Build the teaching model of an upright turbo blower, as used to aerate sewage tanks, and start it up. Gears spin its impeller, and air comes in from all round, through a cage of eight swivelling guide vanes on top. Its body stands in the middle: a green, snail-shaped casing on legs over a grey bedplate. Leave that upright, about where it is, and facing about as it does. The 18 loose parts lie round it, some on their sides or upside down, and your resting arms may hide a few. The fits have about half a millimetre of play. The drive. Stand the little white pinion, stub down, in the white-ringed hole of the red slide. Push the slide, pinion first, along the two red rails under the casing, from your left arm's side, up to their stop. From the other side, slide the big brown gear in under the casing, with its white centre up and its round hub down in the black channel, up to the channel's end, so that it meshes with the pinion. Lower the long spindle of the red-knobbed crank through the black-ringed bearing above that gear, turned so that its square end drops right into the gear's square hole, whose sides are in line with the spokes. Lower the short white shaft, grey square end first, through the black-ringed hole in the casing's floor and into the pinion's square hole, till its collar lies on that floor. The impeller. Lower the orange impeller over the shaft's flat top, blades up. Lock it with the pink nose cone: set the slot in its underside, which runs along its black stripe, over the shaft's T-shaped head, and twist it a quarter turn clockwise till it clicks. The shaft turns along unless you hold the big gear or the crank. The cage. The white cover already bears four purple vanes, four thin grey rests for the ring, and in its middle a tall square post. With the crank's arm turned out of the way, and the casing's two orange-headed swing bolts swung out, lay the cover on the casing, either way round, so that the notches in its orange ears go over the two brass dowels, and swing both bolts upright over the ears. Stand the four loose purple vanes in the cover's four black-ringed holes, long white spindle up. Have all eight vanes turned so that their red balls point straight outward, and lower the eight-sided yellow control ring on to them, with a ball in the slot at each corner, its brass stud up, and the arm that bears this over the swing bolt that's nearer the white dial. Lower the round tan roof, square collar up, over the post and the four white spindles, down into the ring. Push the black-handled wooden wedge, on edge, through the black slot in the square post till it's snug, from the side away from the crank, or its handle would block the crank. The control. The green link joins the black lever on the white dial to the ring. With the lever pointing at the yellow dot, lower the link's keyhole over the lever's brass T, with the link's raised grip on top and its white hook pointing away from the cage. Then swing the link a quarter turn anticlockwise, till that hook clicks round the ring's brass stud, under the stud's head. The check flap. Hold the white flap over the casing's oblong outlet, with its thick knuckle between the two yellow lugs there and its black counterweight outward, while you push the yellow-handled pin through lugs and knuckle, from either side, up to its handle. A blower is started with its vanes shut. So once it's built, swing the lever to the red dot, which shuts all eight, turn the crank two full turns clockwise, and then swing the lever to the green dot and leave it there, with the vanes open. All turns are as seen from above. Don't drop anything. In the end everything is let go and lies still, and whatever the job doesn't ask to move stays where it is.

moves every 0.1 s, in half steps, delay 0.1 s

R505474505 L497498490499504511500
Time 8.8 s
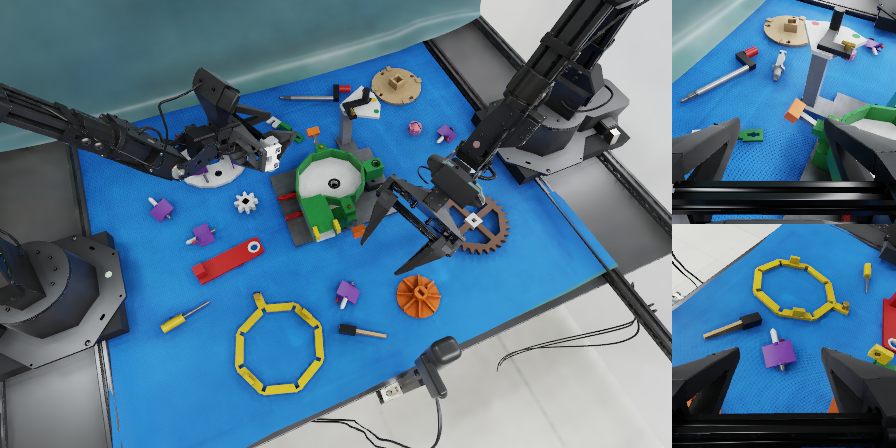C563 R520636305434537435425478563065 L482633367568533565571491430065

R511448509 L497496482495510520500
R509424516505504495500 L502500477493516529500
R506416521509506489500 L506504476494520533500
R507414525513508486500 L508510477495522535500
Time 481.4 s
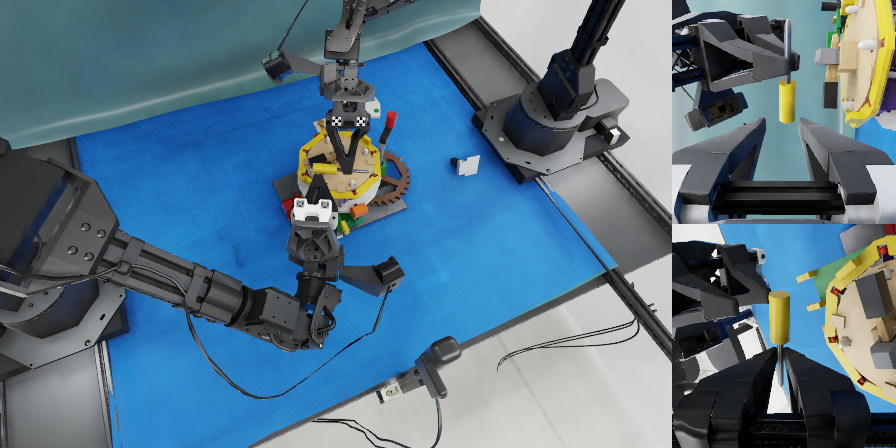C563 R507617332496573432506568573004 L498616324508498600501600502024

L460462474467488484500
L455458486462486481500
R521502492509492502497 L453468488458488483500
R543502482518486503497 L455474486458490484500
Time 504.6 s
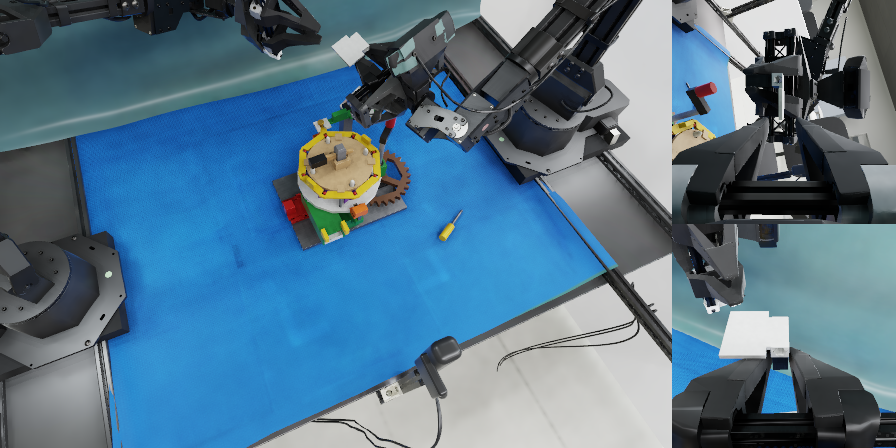C563 R514596375440507580577475559011 L499591373593505464493405468020

R501496502
R502496501
hold
hold
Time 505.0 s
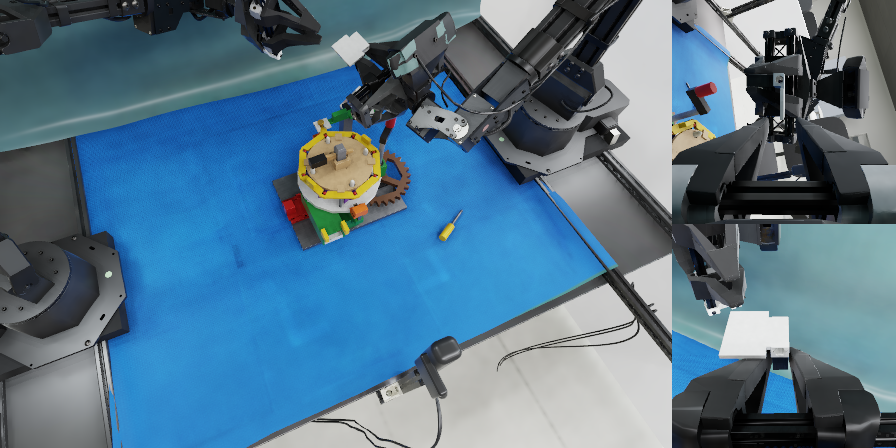C563 R514596375440506580576474559011 L499591373593505464493405468020

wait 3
L513502494
L526506491499502498500
L524504489
L529506486
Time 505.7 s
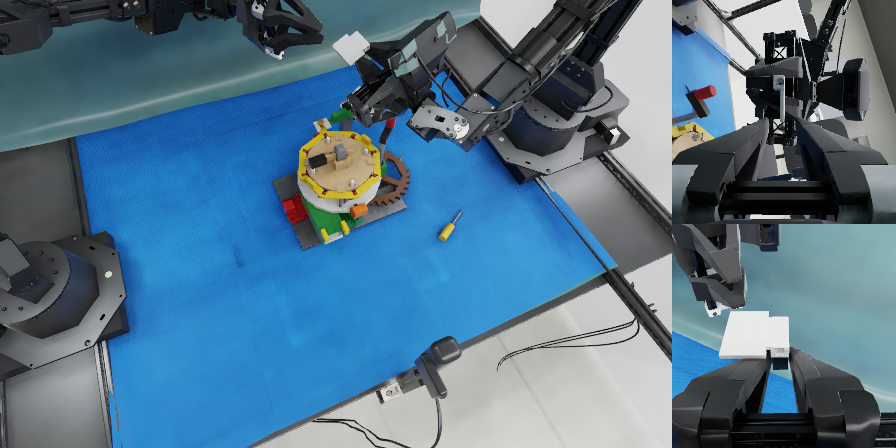C563 R514596375440505580576475559011 L500591373593504464492405468020

L531508492
L529510494
L524510496
L522510496
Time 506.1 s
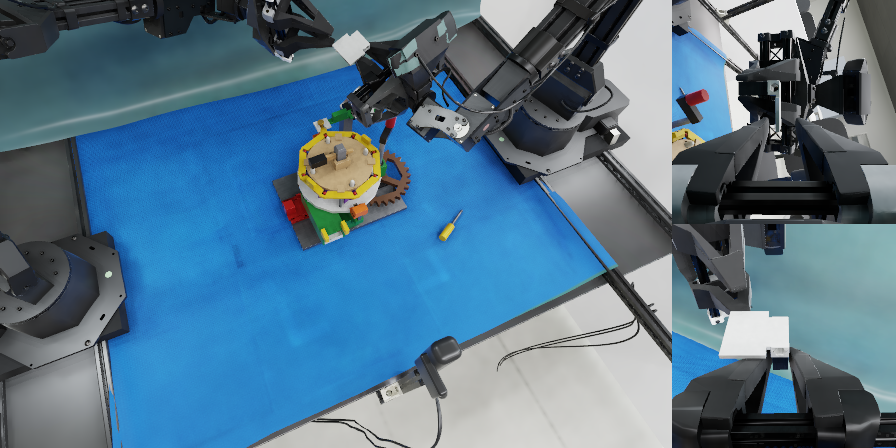C563 R514596375440505580576475559011 L504590371593504463491406468020

L522510496
L524512496
L522512496
L518512497
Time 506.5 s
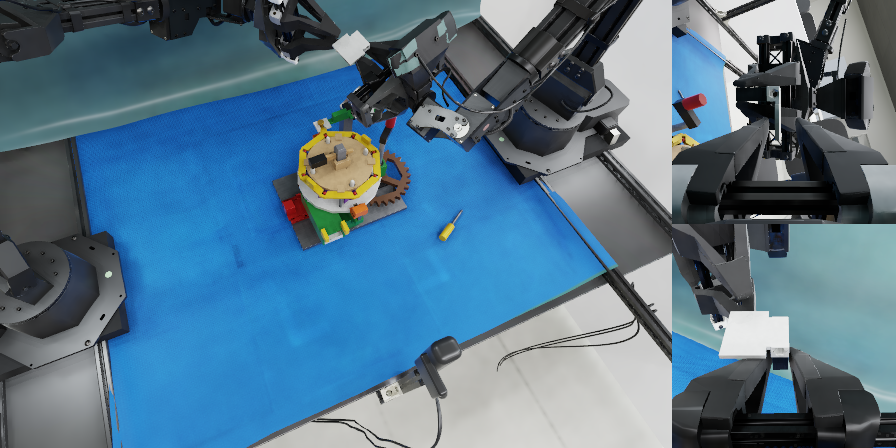C563 R514596375440505580576475559011 L506591370593504464491406468020

L516510498
L512510499
L510510499
L510510499
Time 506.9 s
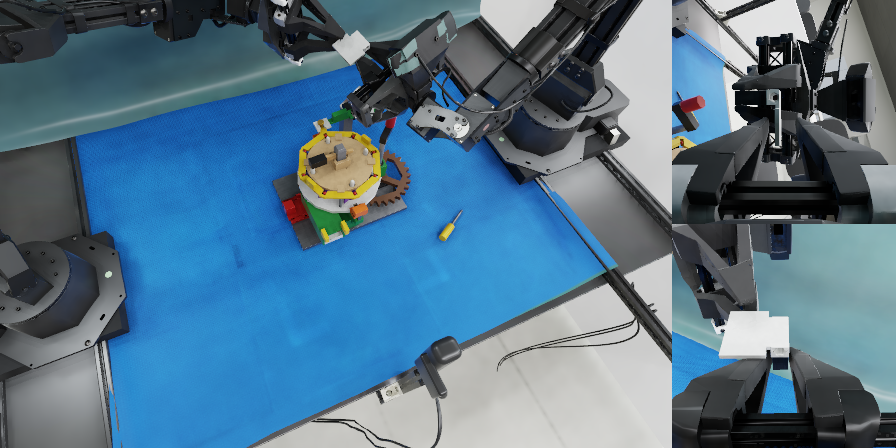C563 R514596375440505580576475559011 L507591369593504464491406468020

L509510502
L509510502
L506508500
L504504499498500501480
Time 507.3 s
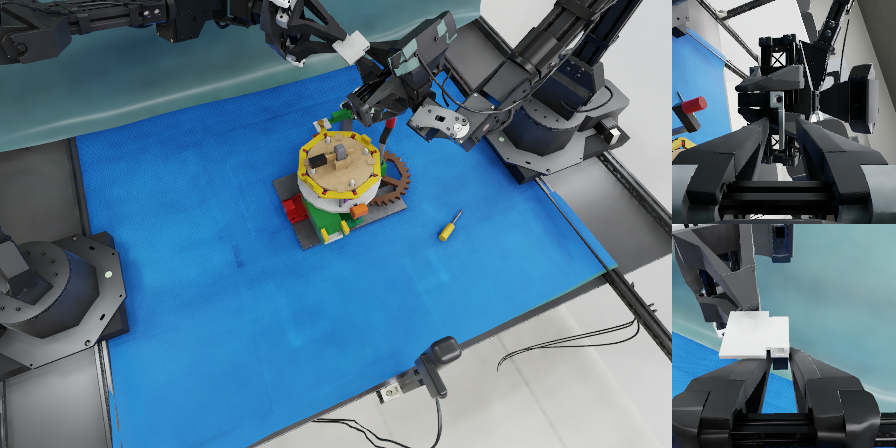C563 R514596375440505580576475559011 L508592370593504463491406468020

L502502499498500501480
L500500500500500500492
hold
hold
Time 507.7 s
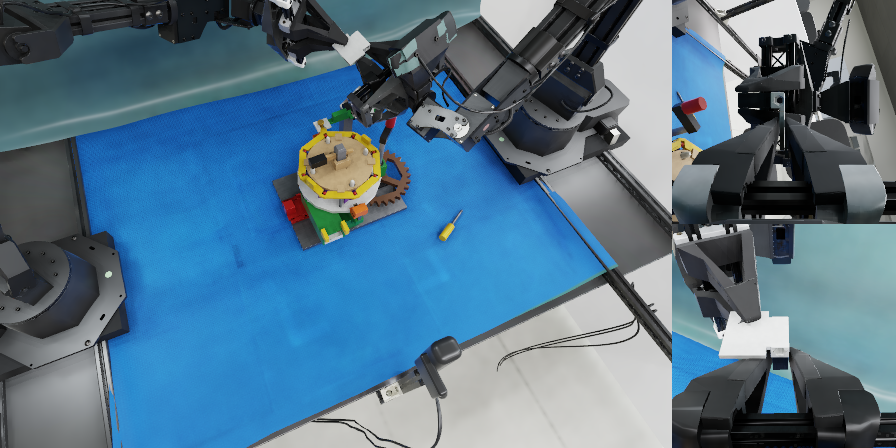C563 R514596375440506580576475559011 L508592370593504463491406468002

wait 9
R498500501500500500514
R499500498500500500512
R500498500500500500509
hold
hold
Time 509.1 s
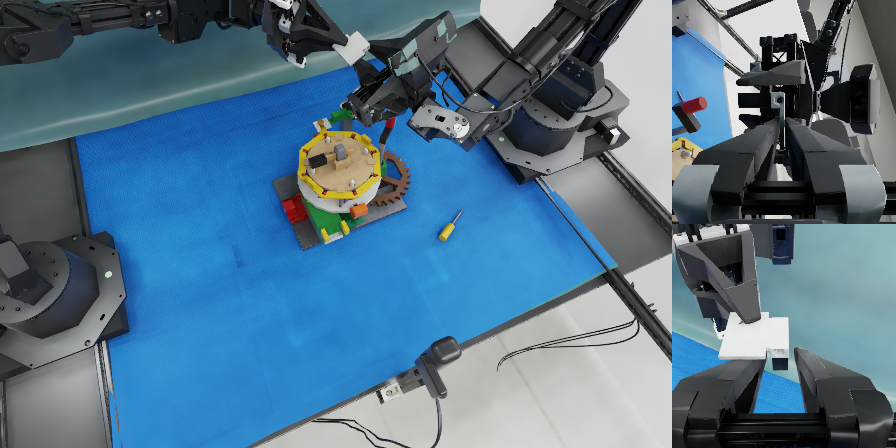C563 R514596375440505580576475559021 L508592370593504463491406468002

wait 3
R514500482
R525500462
R535498447
R540498441
R536496434501494496500
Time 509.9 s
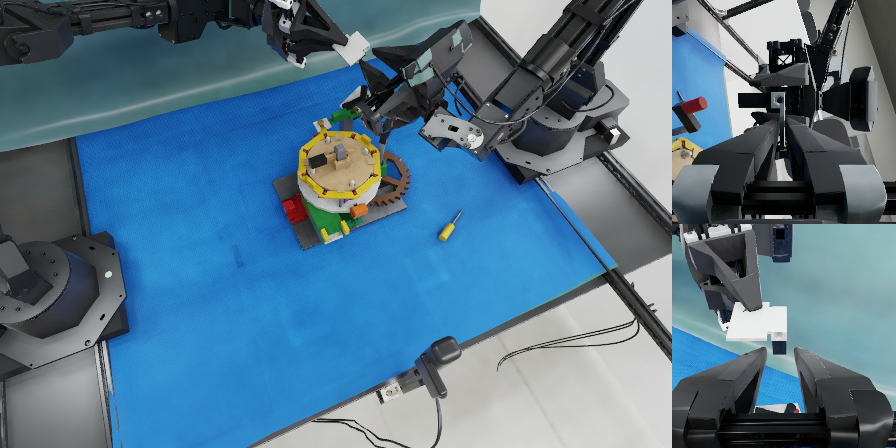C563 R519595370440505580576475559021 L508592370593504463491406468002

R532494427502490491500
R525494433502490491500
R525494431501486489500
R525496427502480485500
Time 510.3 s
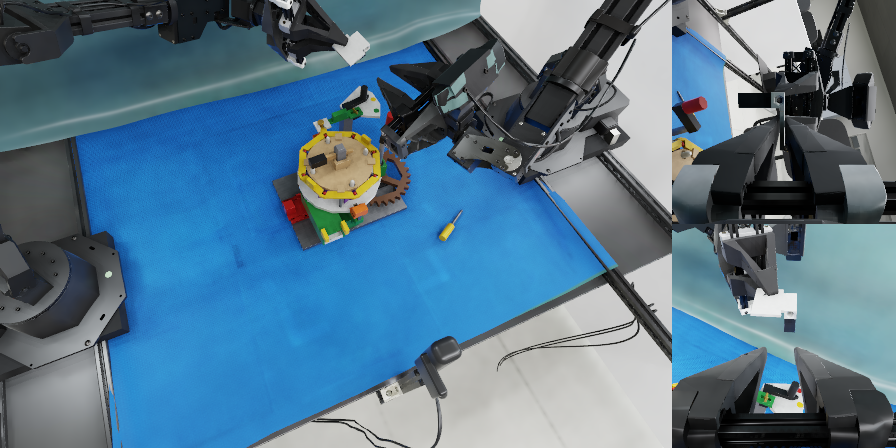C563 R524593359435506576572471563021 L508592370593504463491406468002

R526496422504478484500
R530494421504476484500 L499498490506508498499
R533494423504474484500 L501494481512516497499
R529492432503476487500 L500490479513516494499
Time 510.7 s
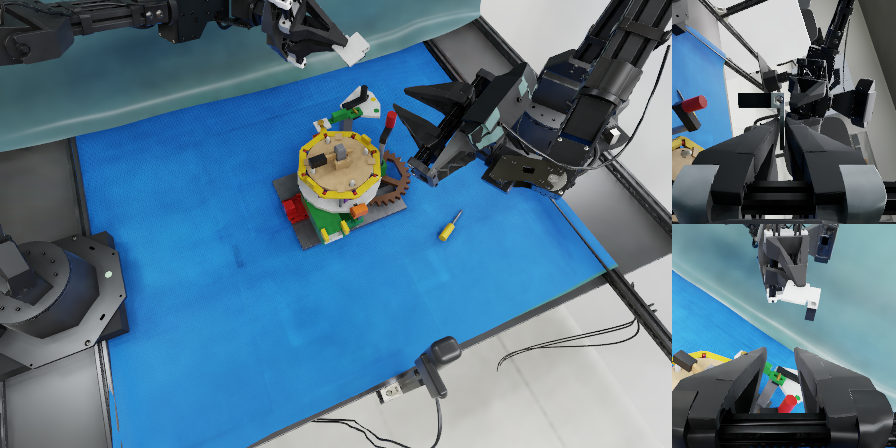C563 R528593346426510567559461571021 L508592369592504461491406467002

R533494431503474487500 L511490466517520493499
R536494428504474484500 L524490452521526492499
R533494437503476487500 L525490456519524495499
R534494437503476487500 L531490448521524492499
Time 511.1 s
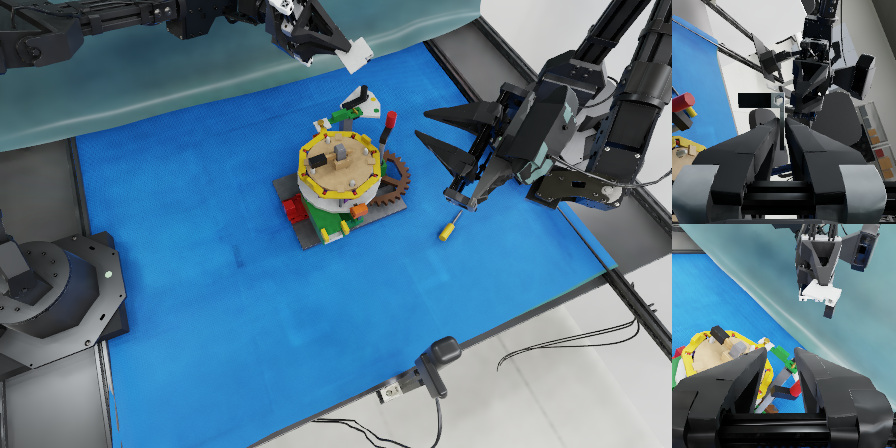C563 R534592334418514555543453577021 L510591364587506451484410460002

R538496434505472486500 L532492443523526492499
R532496443503476489500 L527494453519522493499
R538496442505474488505 L529494446519524493499
R541496439506472486505 L532494442522526490499
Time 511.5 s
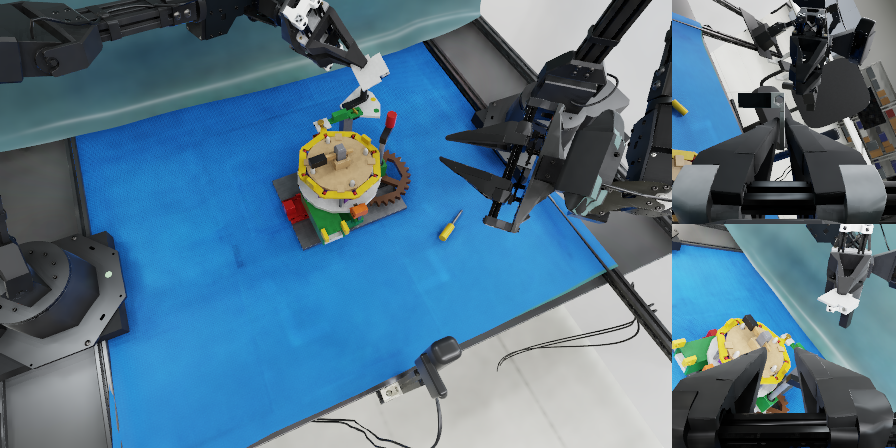C563 R540591324412519543527446580022 L515590355579509440474415453002

R534496449505476488500 L524494452516522491499
R539496446505474488500 L528496443518524491499
R542496441507470488500 L530496436522526488499
R533496454504476491500 L522496450516520491499
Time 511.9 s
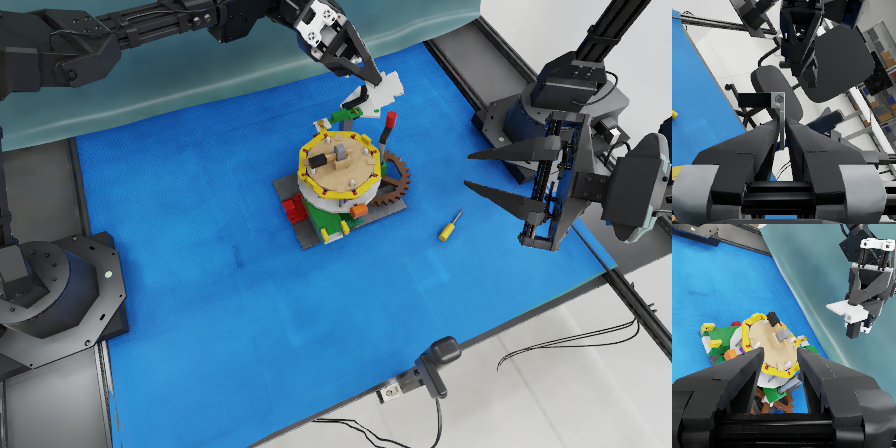C563 R546591315407523530511440579025 L519590346571513431464422449002

R525500454504476493500 L525498441516524491499
R514504455508472492500 L528496434520526488499
R510502462506478492500 L521498447516520489499
R508498477501486496500 L522496438516522489499
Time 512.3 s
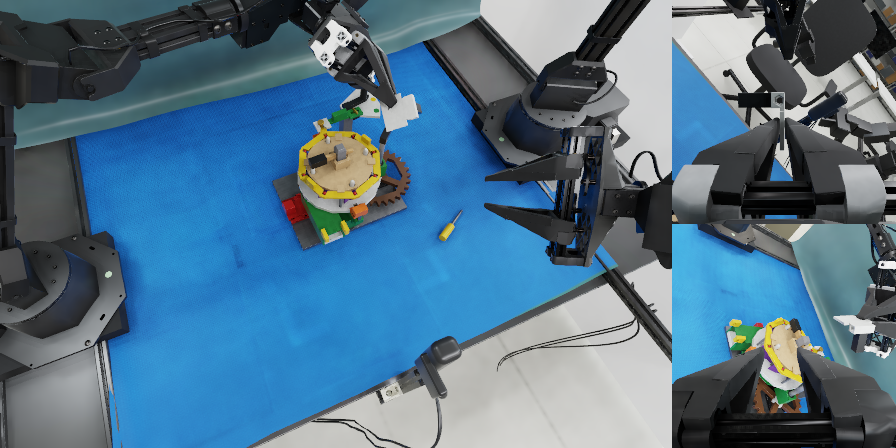C563 R549592308405527517495435576025 L524590336562517423453430447002

R503498489 L525500431518526489499
R501498496 L520500443516522489499
R501498496 L521502434515522488499
R501498498 L521502432515522488499
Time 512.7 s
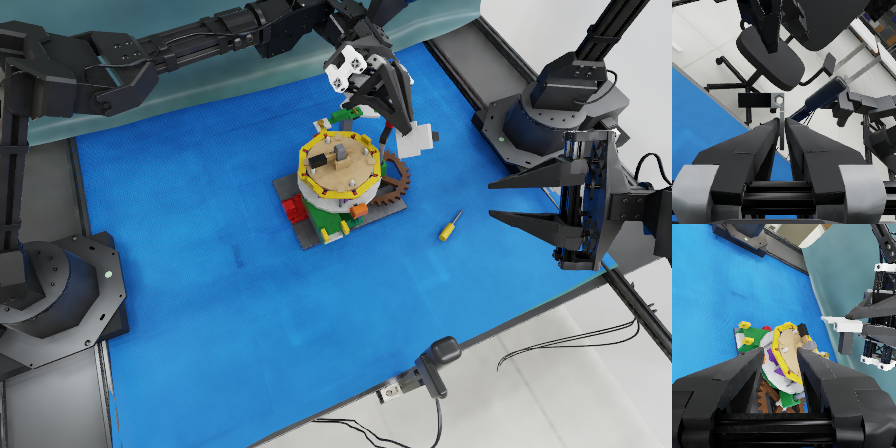C563 R550592306405528514492435575025 L527591325552521417442438448002

R501498498 L518504437513522488499
R501498496 L517504441512518491499
L513502451508514492499
L510504462507510494499
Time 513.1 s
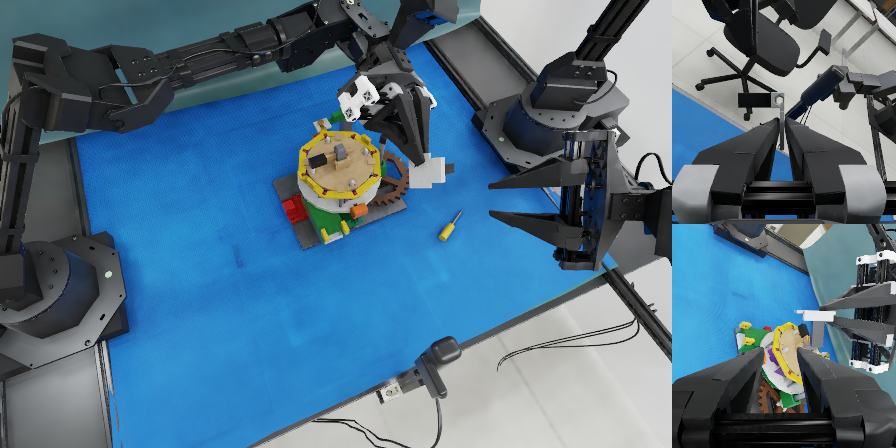C563 R550592306405528513492435576025 L530592315543525413433445451002

L509502471505506495499
L508502475505506495499
L507500479505504495499
L507500481503504495499
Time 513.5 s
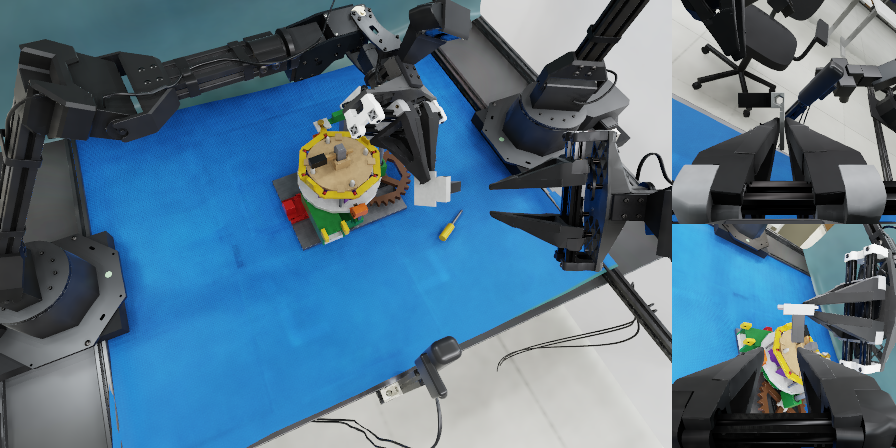C563 R550591306405528513491435576025 L531593310539527412429448453002

L505500482503504495499
L505498482503504495499
L505498482503504495499
L505498486
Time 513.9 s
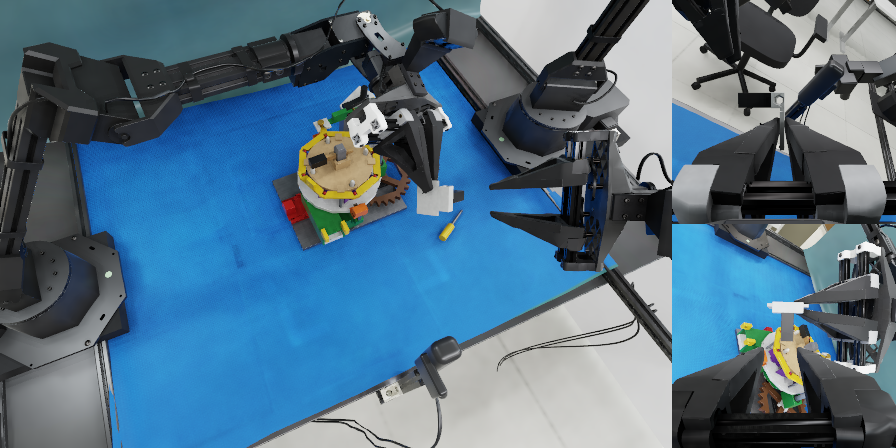C563 R550591306405528513491435576025 L532594307538527411428449453002

L502496493
L501496498
L502496499
L502496499
L502496499
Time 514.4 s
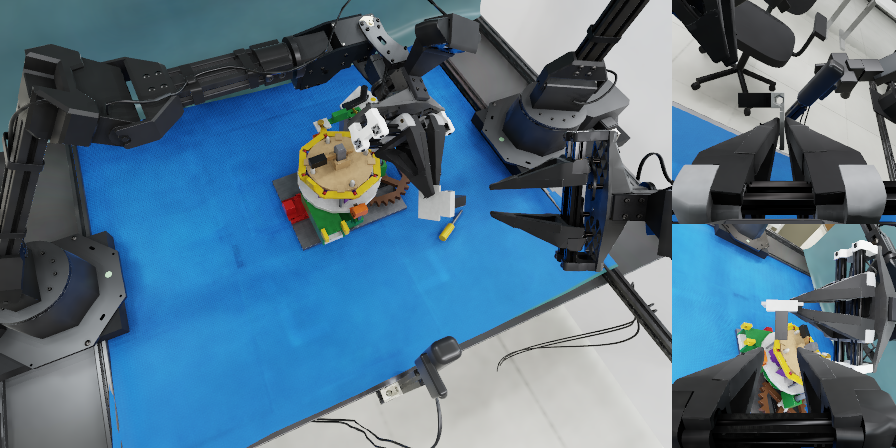C563 R550591306405528513491435576025 L532594306537528411427450454002

L502496499
L500496500
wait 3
R486504504501502502500
R473508507503504503500
R475510507503504503500
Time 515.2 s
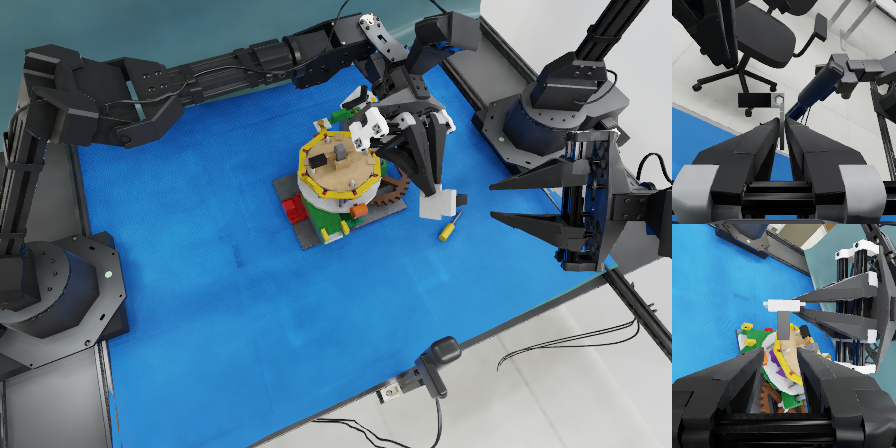C563 R549591305405528513491436576025 L533594306537527411426451454002

R470512510505506503500
R471516508504504501500
R471516508
R475514509
